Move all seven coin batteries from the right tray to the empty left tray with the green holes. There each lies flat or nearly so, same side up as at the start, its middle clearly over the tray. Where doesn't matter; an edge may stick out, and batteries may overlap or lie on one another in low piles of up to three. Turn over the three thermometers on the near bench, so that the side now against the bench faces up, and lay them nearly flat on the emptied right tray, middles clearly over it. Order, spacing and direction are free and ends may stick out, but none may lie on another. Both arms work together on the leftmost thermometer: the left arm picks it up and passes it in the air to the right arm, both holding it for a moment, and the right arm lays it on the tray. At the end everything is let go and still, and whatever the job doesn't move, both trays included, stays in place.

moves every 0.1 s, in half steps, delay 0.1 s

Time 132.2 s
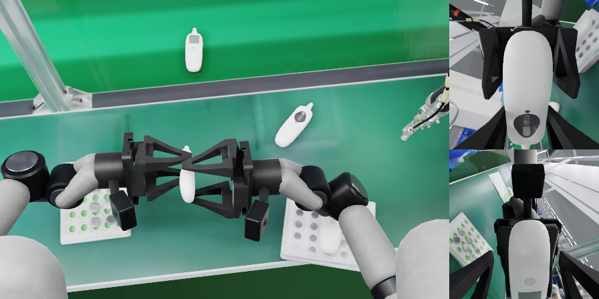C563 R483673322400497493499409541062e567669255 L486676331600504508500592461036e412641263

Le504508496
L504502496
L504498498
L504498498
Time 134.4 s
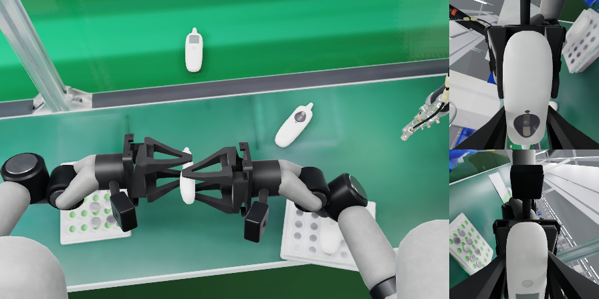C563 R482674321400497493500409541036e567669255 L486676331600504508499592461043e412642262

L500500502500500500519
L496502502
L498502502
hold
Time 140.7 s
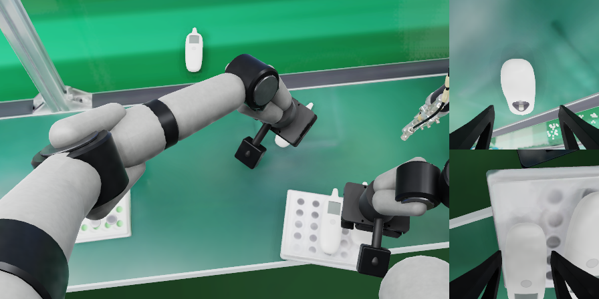C563 R558708315501600500402501520046e606636247 L530706367526591532424500565061e459624304

hold
R500484500 L501514490
R500468500 L504528480500498500500
R496478498 L498526482
R495484493 L502530484
R497480494 L498530498
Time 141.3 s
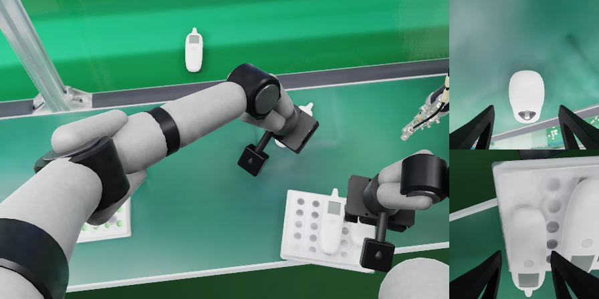C563 R559704316501600500402501521046e606636247 L532710365527591532423500564061e460625303

R496476498 L494532497e518494502
R496486496 L499526492e514490503
R496488496e506488503 L500508498
R496488496e508486503 L502496504
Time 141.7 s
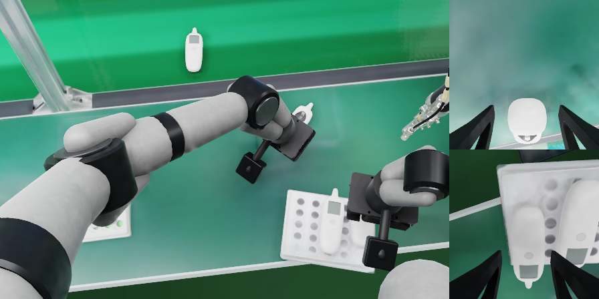C563 R559700316501600500402501521046e606635246 L531715365526591532423499564061e462625303

R494488495
R492490495
R496490498
R498490498
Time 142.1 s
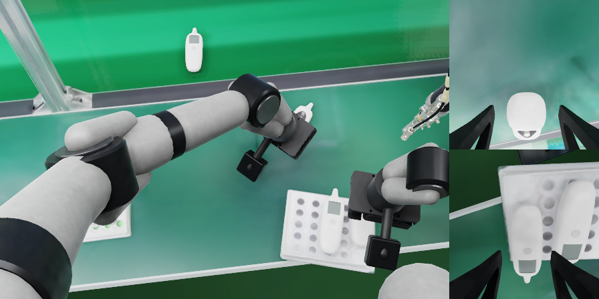C563 R559697316501600501402501520046e607634246 L531714365526591532423499564061e462625303

R496490498 Le504488502
R496494498e504490502 Le504488502
R496498498e504490502
R494500497
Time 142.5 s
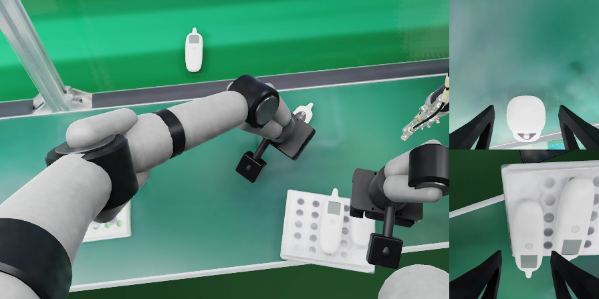C563 R559696316502600501402502520046e607633246 L531715365526591532423500564061e462624304

R494500495
R494500497
R496500498
R496500498
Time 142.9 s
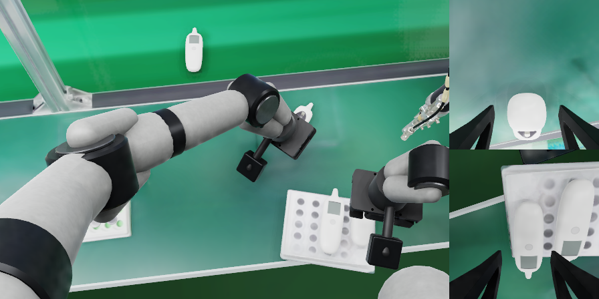C563 R559696316502600500402502520046e607632247 L531714365526591532423500564061e463624304

hold
hold
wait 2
L500502500
L500506500
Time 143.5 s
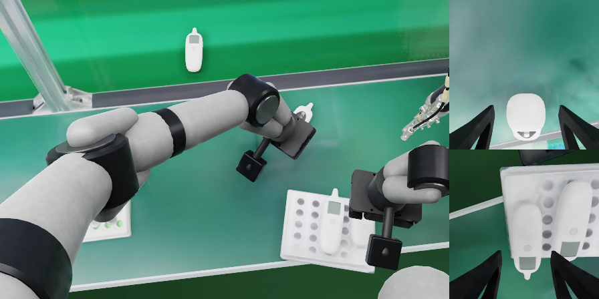C563 R559696315501600500402501520046e607632247 L531715365526591532423500564061e463623304

L500504500
hold
hold
hold
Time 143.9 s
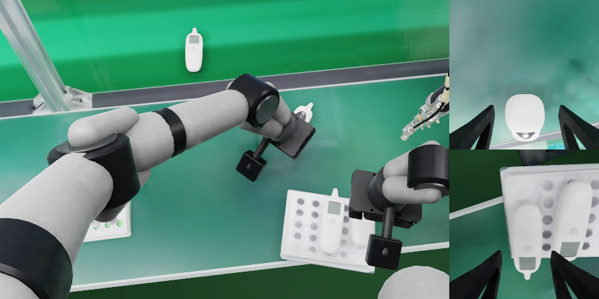C563 R559696315501600500402501520046e607632247 L531715365526591532423500564061e463623304

R500500500500500500516 L502502498500500500463
R500500500500500500516 L502502498500500500463
R500500500500500500509 L500502500500500500477
L500502500500500500490
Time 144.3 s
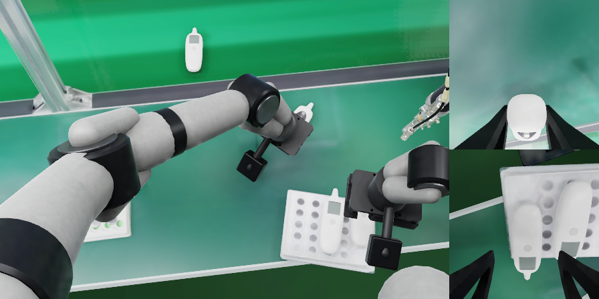C563 R559696315501600500402501520061e607632247 L531715365526591532423500564035e462623304

L498502500500500500490
L498502500500500500490
L496472498498498496490
L493442493497494494490
L488434499498494496490
L476438499493488487490
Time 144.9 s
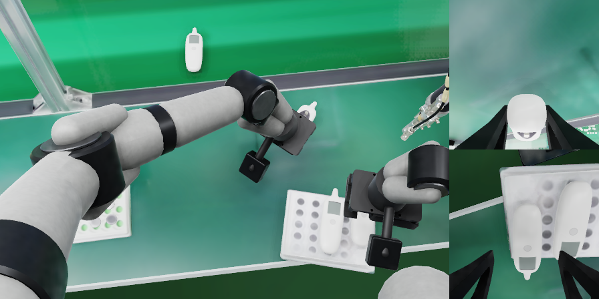C563 R559696315501600500402501520061e607633247 L532707363530590531422505562035e456622303

L467446486486482476490
R480496500498500516500 L454450479485480474490
R462492502495502532500 L448456478485478474490
R457492503494504538500 L447458472485478474490
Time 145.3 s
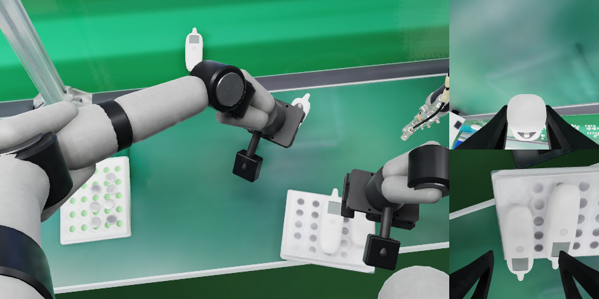C563 R554696315490599498403490521061e607633246 L526697358544586524418527551035e441619300

R459490506496504538500 L443462466485478472490
R476494501498502522500 L460480480490486485490
R478494502498502522500 L460486476490488485490
R464490502495502532500 L464470464487484474490
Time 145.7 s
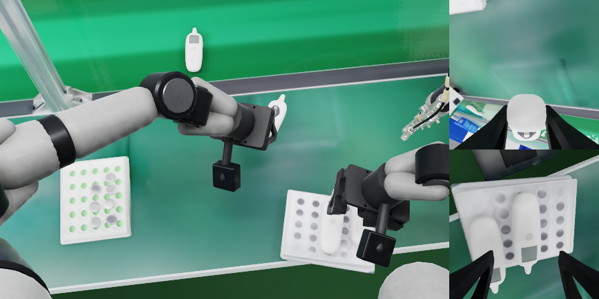C563 R547694315469595496407471523061e606635247 L518691352553581523418543538035e428618293

R475494503496502522500 L467480474490488481490
R477492506498502522500e488522501 L454488479490486485490
R463490504496502534500e484530498 L461472468487482472490
R455490505496504540500 L446468456483480470490
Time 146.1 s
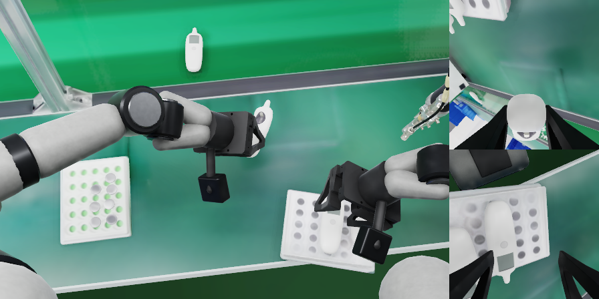C563 R539693314450586493416453526061e605638247 L511687345565573522424560526035e418616285

R457488507496504538500 L438476457483480472490e446472444
R459486508496504538500 L444472458483480470490
R461490508496502536500 L447474452483480470490
R461488510496502536500 L447474454483480470490
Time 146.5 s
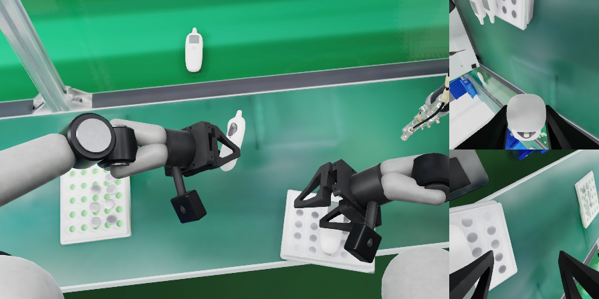C563 R530690315427568491433432530061e601643248 L499681337576561524436577508035e408611274

R459488512496504536500 L445476452481480472490
R456486513496504536500 L447472454481480472490
R454486513496502538500 L449470454483480470490
R448482521499502530500 L456476461485482474490
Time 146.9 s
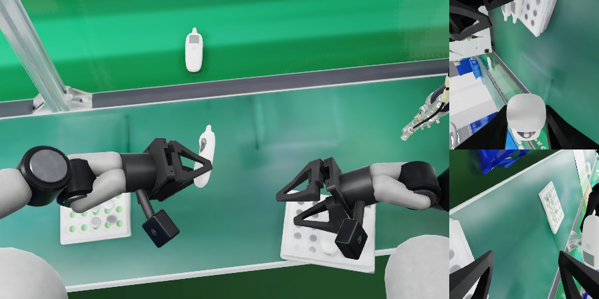C563 R520687316411545490455418535061e596650250 L488677328584547528454588490035e402606264

R439480526499502524500 L461482466486486480490
R433474527500502522500 L469478469488488481490
R460486520501502512500 L482484478493494487490e487498468
R459486524499502512500 L488488479492494485490e489506471
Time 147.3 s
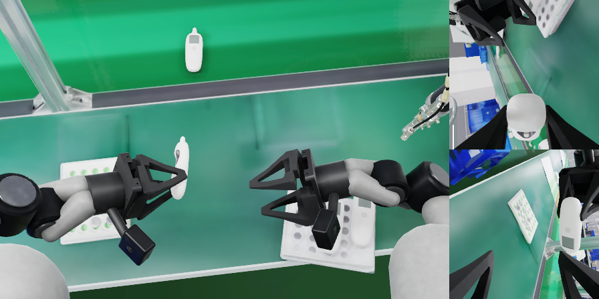C563 R508682319405530490468412536061e588657254 L481674323586539533467592479035e400602257

R447484528496502518500 L488488477488490483490
R432476531498502522500 L485486470486488478490
R457484524501502512500 L490486483493494487490
R458486520498502516500 L503490490492492485490
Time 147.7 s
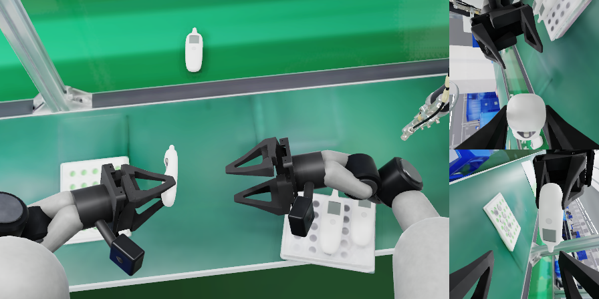C563 R498678324402518491480410537061e581662258 L478673320587532537477593472035e398603253

R452492515496502520500 L513488495488490479490
R447490510498500522500 L513490493488490479490
R469490507500500514500 L507494493493494487490
R475494503501500508500 L516496498495496489490
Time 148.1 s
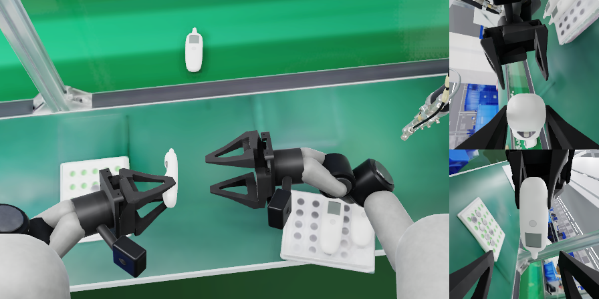C563 R491676327400505493492409541061e573665260 L479673319588525541490593465035e398606251

R472500499501498506500 L523496507495498491490
R470502495499498506500 L527494511497498492490
R476500497499500506500 L521496510499498494490e501530494
R482500498 L515498510e499528490
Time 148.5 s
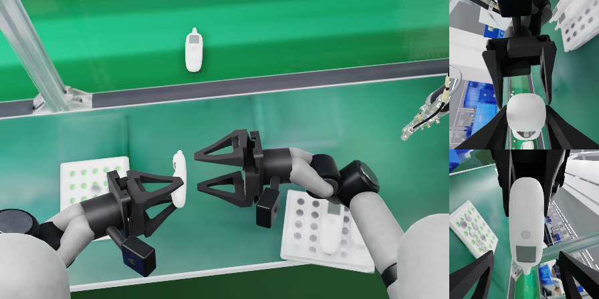C563 R486676328400501493496409540061e569667261 L482672321588521543495593464035e398610251

R483504494500498504500 L518500500494500495490
R485506494 L514504498494498497490
R485504494500498502500 L513496505
R485500494500498502500 L513496505498500496490
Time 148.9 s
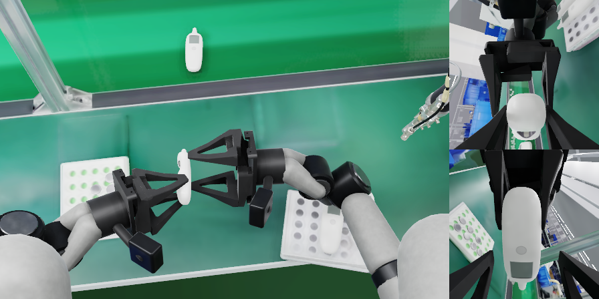C563 R484676328400499494499409541061e566668261 L484674322587521544497592462035e398614250

R485502494500498504500 L516494504
R488506495 L512496501
R494506495 L506496501e499510492
R496504496 L504496500e499508492
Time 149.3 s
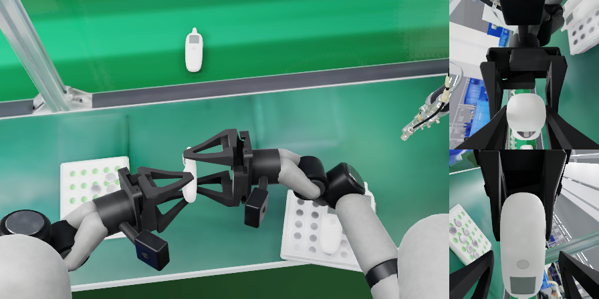C563 R483675327400497493500409541061e565669261 L485673323587520545499592462035e398616250

R496504496 L507496495
R496504496 L505498494
R496502496 L505496494
L502496498
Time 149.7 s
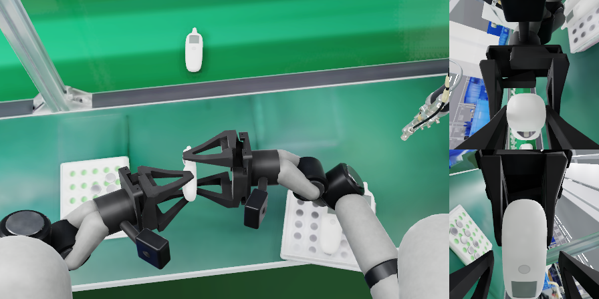C563 R482676327400497493500409541061e565669261 L486673322587519544499592461035e398617250

L502496498
hold
hold
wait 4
R500500500500500500463
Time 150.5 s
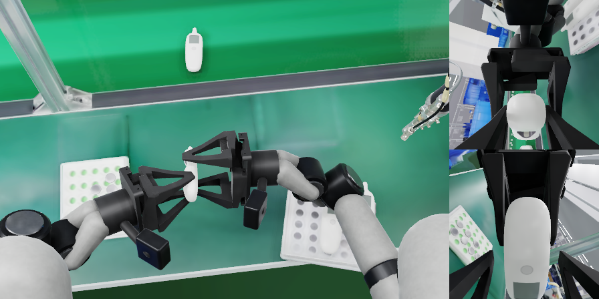C563 R482676327400497493500409541061e565669261 L486673322588519544499592461035e398617250

R500500500500500500463
R500500500500500500478
R500500500500500500489
R500500500500500500489
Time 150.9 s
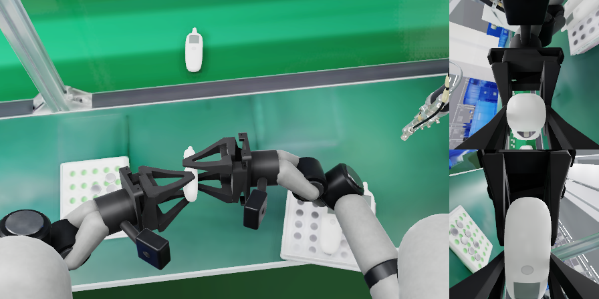C563 R482676327400497493500409541037e565669261 L486673322588519544499592461035e398616250

R500500500500500500489
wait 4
L500500500500500500528
L500500500500498500528
L500500502500498500520
hold
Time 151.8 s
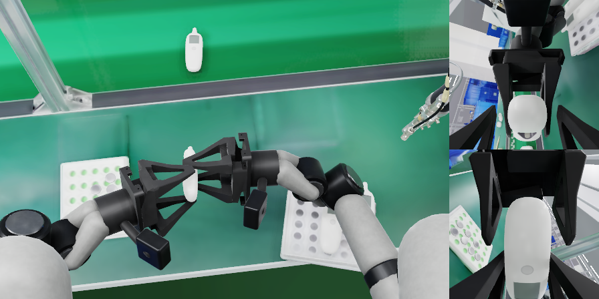C563 R482676327400497493500409541037e565669261 L487672322588519544499592461061e398616250

hold
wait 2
R530504501501500488490 L480502500
R560506502502498478490 L464500498
R550508505502500482490 L470498499
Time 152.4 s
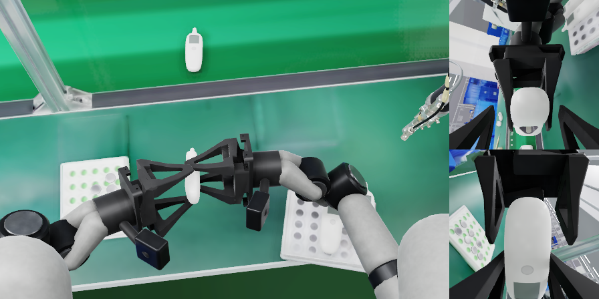C563 R487676326400503491494409540037e569667261 L484672322588519544500592461061e398615249

R529510507505500474490 L466498500
R514506500506498466490 L460494498
R520508498506498458490 L448498498
R524514501504498458490 L450498499e493486487
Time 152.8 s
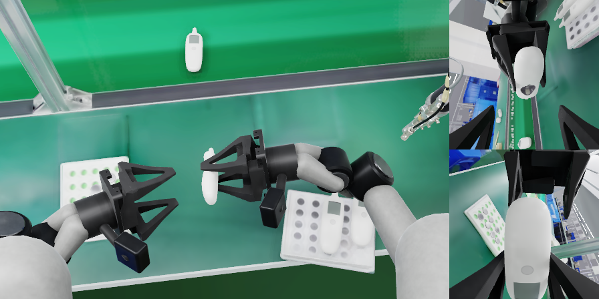C563 R491678326403524491475411537037e578663260 L477672321588519544499592461061e397612248

R524514501506498458490 L452498497
R524512501506498458490 L459504486
R524510501508498459490 L464504480496502496500
R524512503506498458490 L466508480492504497500
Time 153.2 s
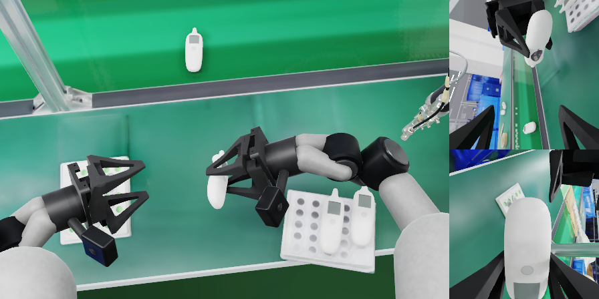C563 R495680325414550490450420533037e585658261 L466670324587519546498593464061e395611245

R518508504505498474490 L485514474490504497500
R508500503503500490490 L495506487
R504502500 L496498500
hold
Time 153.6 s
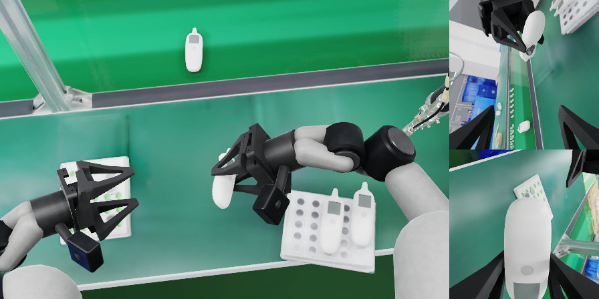C563 R496680326420559491441425530037e587656262 L464672321588521543498592460061e395611244

R504504500
R504504500
hold
hold
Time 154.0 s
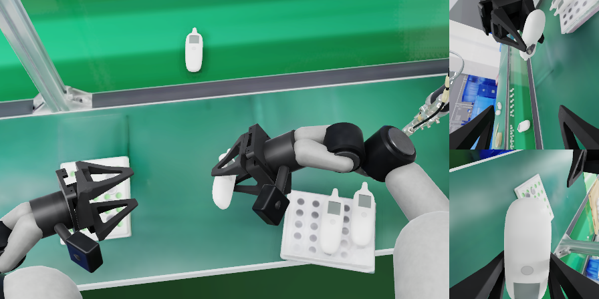C563 R497681326420560491441425531037e588655262 L464672321588520543499592460061e395611244

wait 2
R516508502502498484490
R532516503505498468490
R538516504508496461490
R538512506508496461490
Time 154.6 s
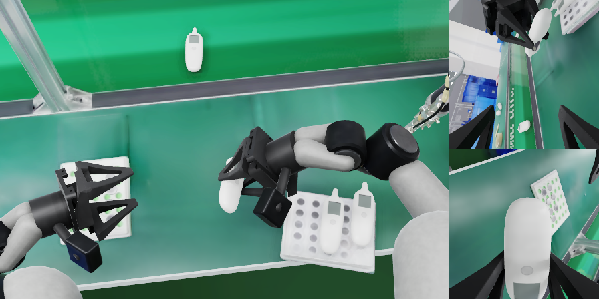C563 R502684325433574492428437528037e591652264 L464672321588520543499592460061e395611244

R538514504506496462490
R534516500506496462490
R534516498506496460490
R534512498506496462490
